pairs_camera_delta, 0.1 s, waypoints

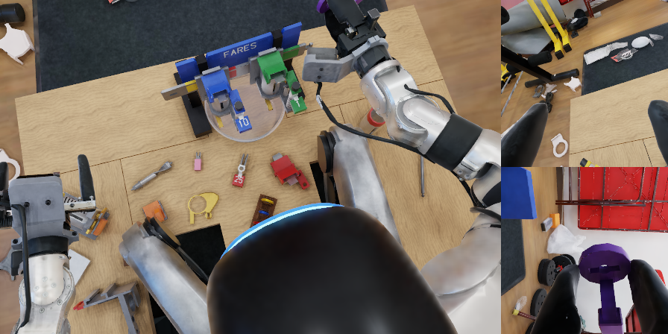R 126 -247 576, -41 -86 30, -3 -32 -95, 35. L -281 1 520, -28 -84 46, 90 -6 43, 83. Camera 942, 0 -22 -97

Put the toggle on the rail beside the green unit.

R: position x=-28 y=+32 z=-39 rotation rx=+18.1 ry=+3.7 rz=-8.2 grip=-35 | L: position x=+0 y=+0 z=+1 rotation rx=+0.1 ry=-0.3 rz=+0.0 grip=+1
